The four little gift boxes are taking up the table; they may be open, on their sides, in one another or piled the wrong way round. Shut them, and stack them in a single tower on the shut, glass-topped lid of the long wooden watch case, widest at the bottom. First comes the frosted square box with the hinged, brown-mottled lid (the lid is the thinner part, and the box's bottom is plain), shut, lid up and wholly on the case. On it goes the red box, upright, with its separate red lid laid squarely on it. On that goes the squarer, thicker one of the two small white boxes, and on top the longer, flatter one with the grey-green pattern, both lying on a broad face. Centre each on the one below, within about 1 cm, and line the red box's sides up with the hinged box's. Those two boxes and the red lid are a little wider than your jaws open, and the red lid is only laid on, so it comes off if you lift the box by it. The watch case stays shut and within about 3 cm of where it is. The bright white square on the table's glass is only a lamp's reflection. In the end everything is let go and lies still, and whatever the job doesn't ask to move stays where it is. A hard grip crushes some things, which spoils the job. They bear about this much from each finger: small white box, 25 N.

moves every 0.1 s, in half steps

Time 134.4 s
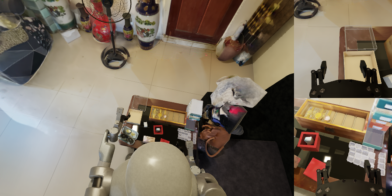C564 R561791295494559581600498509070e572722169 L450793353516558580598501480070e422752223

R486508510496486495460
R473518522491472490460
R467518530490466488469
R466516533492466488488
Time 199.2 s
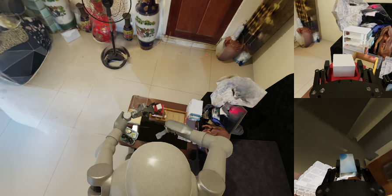C564 R551831324520597509458500591031e592722279 L521785362595504532532500405057e433743277

R500494500500500500506 L489496497
R500488500 L479492493
R501480502e507480510 L465490487
R504476505e508476512 L461490486
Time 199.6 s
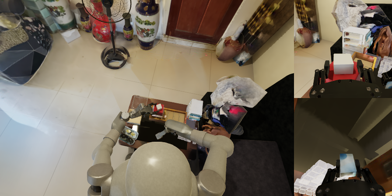C564 R551828323520598509458501591031e593721280 L516783361595504531531501405057e429743275

R504478507 L463492488
R504482505 L472494489
R502486501 L478496490
R502488501 L483496492
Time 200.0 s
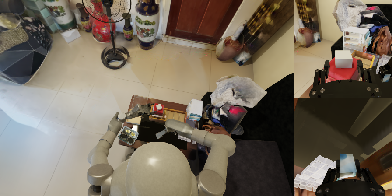C564 R551825323520598509458500591031e594718281 L511781359595504532532501405057e423743272

R502490501 L486498494
R502490501 L488498493
R502490501 L488498493
R502490501e501484510 L488498493
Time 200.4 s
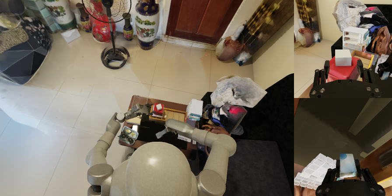C564 R551824323520598509458500591031e594718281 L509780358595504532532501405057e421743271

R502492501e501482510 L488498495
R504492507 L493500496
R501496504 L497500497
hold
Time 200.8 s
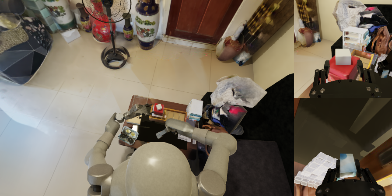C564 R551823323520597509458500591031e595716282 L507780358595504532532501405057e419743270

hold
hold
R495482510505510511500 L476494490498500501512
R488466516511518524500 L453486482500500500512
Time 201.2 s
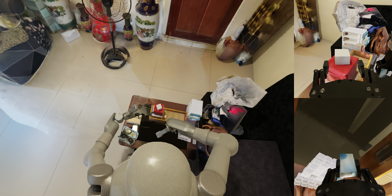C564 R550820325515598511462495592031e597715281 L504778357595504532532500405064e417743268

R489458520512524528500 L438484480500498500508
R489460513510524528500 L440484478
R488460516512522528500 L441486477
R490460515512524526500 L442486479
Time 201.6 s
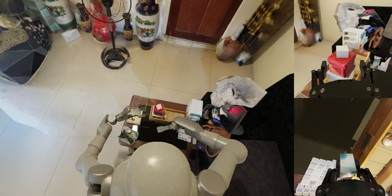C564 R547813328499598518478482596031e605714274 L494775353595503532532500405068e408741263

R489460513512524528500 L465492487
R487460514512522528500 L488500495
R491462513510522526500
R489462513510524528500
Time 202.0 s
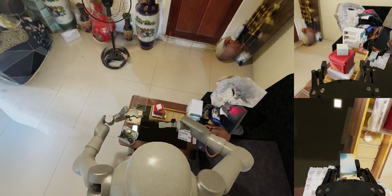C564 R544803333482594529501470595031e612715264 L489774352594504533533500405068e405740261

R489462513512524528500
R489464512512522526500
R487464512510522528500
R489462513510522528500
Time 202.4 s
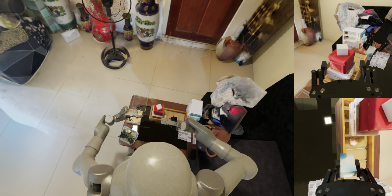C564 R541794336469585542524465590031e616717256 L489774352594504533533500405068e405740261

R491464513510522526500
R489464513512522526500
R485464515512522528500e500522458
R485466515510522528500e497526461
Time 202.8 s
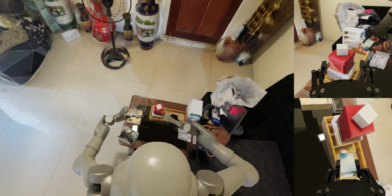C564 R538786341461574555545464581030e617719248 L489774352595504532532500405068e405740261

R484470515510524528500
R478472517510522528500
R474474518510522528500
R476474524510522528500
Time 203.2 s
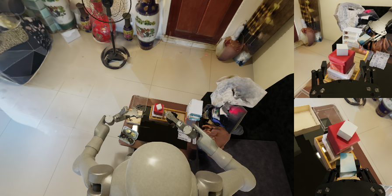C564 R534779346458560568565468569030e615725243 L489774352595504532532500405068e405740261

R472478525510522528500
R472482527510522528500
R470488527510522528500
R471490529510522528500
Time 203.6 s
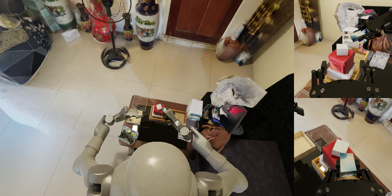C564 R529774352459545579581478555030e609733241 L489774352595504532532500405068e405740261

R469492530510522528500
R470494532510522528500
R468498532510522528500
R471502529510522526500
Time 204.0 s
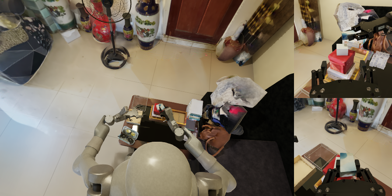C564 R523772359465530589592491539030e599742241 L489774352595504532532500405068e405740261

R480504516505514517500
R486514510503508510500
R493518512504506507500
R490522509502506508500
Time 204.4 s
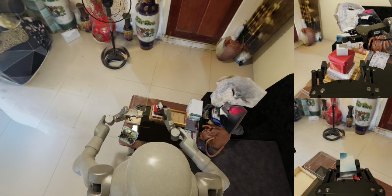C564 R520774362469524592594497533030e592746241 L489774352595504532532500405068e405740261

R491518507502504506500e474516495
R491516505502504506500
R497510503
R498512501
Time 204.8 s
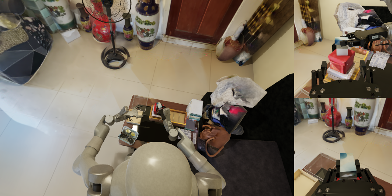C564 R519776363470522593595500531030e588748240 L489774352595504532532500405068e405740261

R502512499
R502512499
R498510499
R498510499
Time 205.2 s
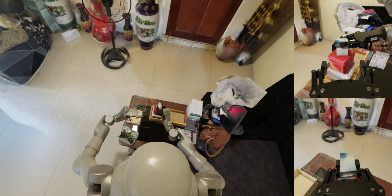C564 R519778363470522593595500530030e588748240 L489774352595504532532500405068e405740261

R497506497
R498504499
R498504499
R498502499
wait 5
R501504496
R502504493
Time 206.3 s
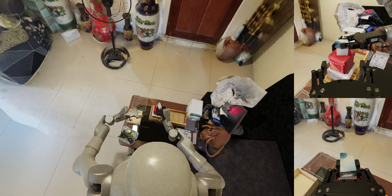C564 R519779363470522593595500531030e588748240 L489774352595504532532500405068e405740261

R503504495
R501502498
R502502499500500500521
R502502499500500500521
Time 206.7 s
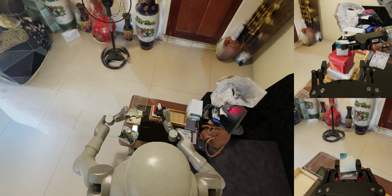C564 R519779362470522593595500531041e588748240 L489774352595504532532500405068e405740261

R502500501500500500514
hold
hold
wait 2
R510486478
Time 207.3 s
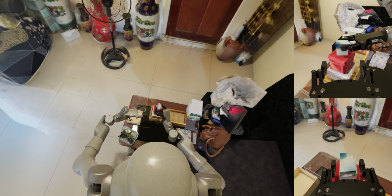C564 R519779362470522593595500531050e589748239 L489774352595504532532500405068e405740261

R520472455
R534470444
R538476450
R536482458
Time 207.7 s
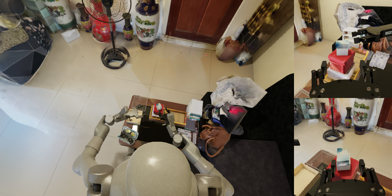C564 R525773352470522593595500531050e597744231 L489774352595504532532500405068e405740261

R523488472
R522490481499500498520
R522490483500500500520
R522490483500502500513
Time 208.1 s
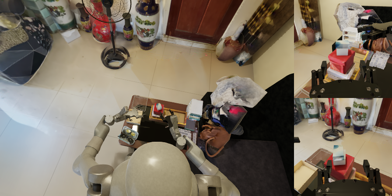C564 R529771348470522593595500531066e601741228 L489774352595504532532500405068e405740261

R516492485
R514494490
R512496492
R510494493
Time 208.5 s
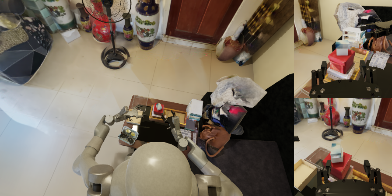C564 R532770346470523593595500531069e604739225 L489774352595504532532500405068e405740261

R510494491
R510494491
R509496493
R506498498
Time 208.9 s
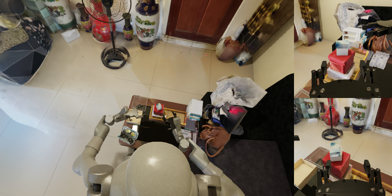C564 R534769344470523593595500531069e605738224 L489774352595504532532500405068e405740261

hold
hold
hold
hold
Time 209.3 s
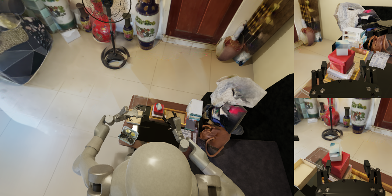C564 R534769344470522593595500531069e605738224 L489774352595504532532500405068e405740261

hold
hold
hold
hold
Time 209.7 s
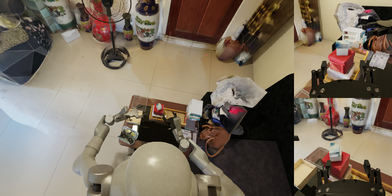C564 R534769344470522593595500531069e605738224 L489774352595504532532500405068e405740261

hold
hold
hold
hold
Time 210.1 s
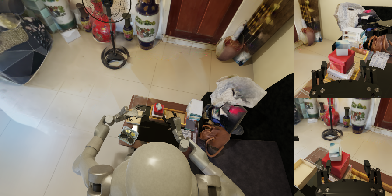C564 R534769344470522593595500530069e605738224 L489774352595504532532500405068e405740261

done
